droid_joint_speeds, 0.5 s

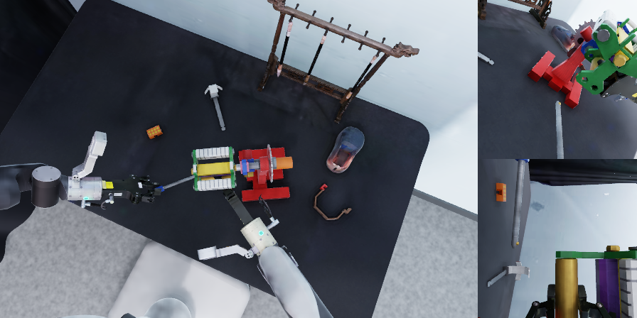R joints 58 44 -104 -88 -34 -2 -37, 441 26 151, 45 89 2, -6 1 100, 24. L joints -50 80 97 -111 -92 -3 -19, 343 168 101, 48 -75 -46, -49 -66 56, 15. Camera 321 -96 1029, 21 11 -97, 48 -88 0

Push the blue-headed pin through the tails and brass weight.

[0.00, 0.00, 0.00, 0.00, 0.00, 0.00, 0.00, 1.00, -0.16, -0.08, -0.08, 0.49, 0.08, 0.35, -0.99, 1.00]
